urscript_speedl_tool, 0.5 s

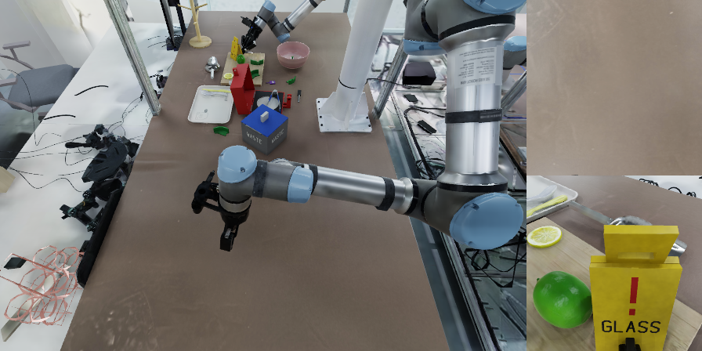R -137 962 1670, -57 70 -44, -62 0 79, 9. L -88 730 323, -11 99 -5, 24 7 97, 87. Camera 1005, 0 81 58, 100 0 0

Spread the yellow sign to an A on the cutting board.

speedl(in_tool([0.005, 0.003, -0.010, 0.00, -0.03, 0.01]), a=5) # right
rq_move(255) # right
speedl(in_tool([0.000, 0.000, 0.000, 0.00, 0.00, 0.00]), a=5) # left
rq_move(1) # left
